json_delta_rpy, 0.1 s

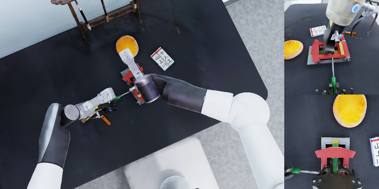R 534 15 40, 32 5 -95, 17 -99 0, 11. L 489 134 44, 10 -66 -74, -99 -13 -1, 10. Camera 332 64 1274, 11 -4 -99, -34 -94 0

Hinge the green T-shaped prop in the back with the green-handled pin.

{"right": {"position": {"x": -0.1, "y": 0.4, "z": 0.0}, "grip": 0.00}, "left": {"position": {"x": -0.4, "y": 0.3, "z": 0.2}, "grip": 0.00}}
